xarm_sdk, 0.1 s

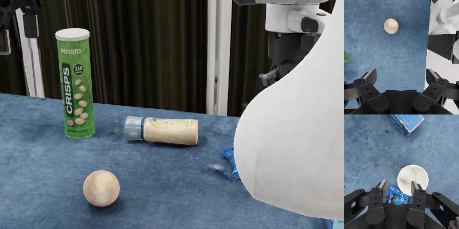R 508 -162 143, -17 -3 -99, -81 58 12, 42. L 334 252 308, -1 0 -100, -100 1 1, 85. Camera -420 -162 550, 89 20 -41, 22 -98 0
right.set_servo_cartesian([508.1, -162.3, 142.5, 173.1, -7.0, -125.0])
right.set_gripper_position(422)
left.set_servo_cartesian([334.4, 251.6, 307.5, 179.7, 0.1, -90.4])
left.set_gripper_position(849)

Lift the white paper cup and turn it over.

right.set_servo_cartesian([510.6, -160.0, 134.6, 172.8, -7.2, -125.9])
right.set_gripper_position(423)
